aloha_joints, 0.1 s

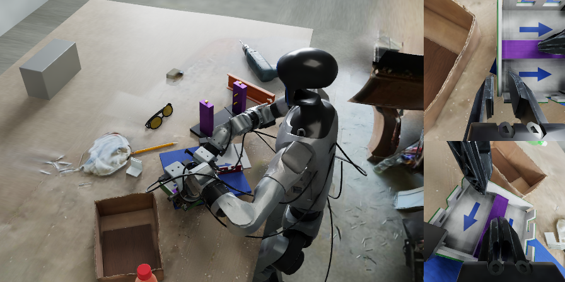R joints -56 -12 51 -8 14 52 20, 290 127 87, 35 73 -58, 92 -15 36, 0. L joints -36 79 -18 -19 -91 72 10, 279 195 79, 43 -24 -87, -47 -88 0, 17. Camera -112 938 1047, 28 -70 -66, -93 -38 0
[-0.626, 1.381, -0.318, -0.331, -1.595, 1.255, 0.178, 0.21, -0.978, -0.213, 0.894, -0.143, 0.237, 0.907, 0.347, 0.00]

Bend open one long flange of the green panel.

[-0.632, 1.384, -0.321, -0.324, -1.589, 1.257, 0.178, 0.19, -0.965, -0.211, 0.908, -0.141, 0.239, 0.918, 0.347, 0.00]
